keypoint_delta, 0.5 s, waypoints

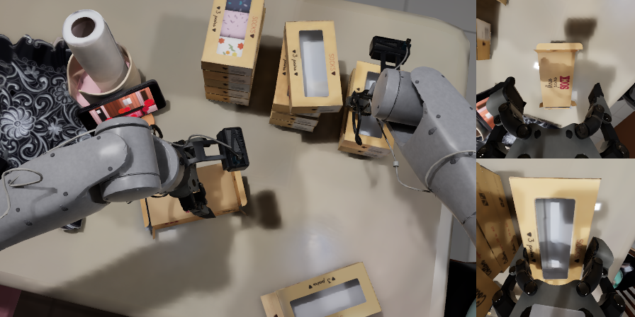R 281 828 321, 8 94 32, 98 -2 -20, 107. L -63 775 155, 35 94 8, 22 0 -97, 121. Camera 884, 0 97 25, 100 0 0

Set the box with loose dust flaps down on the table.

R500500500487501503514501498 L498501500500500499500501499
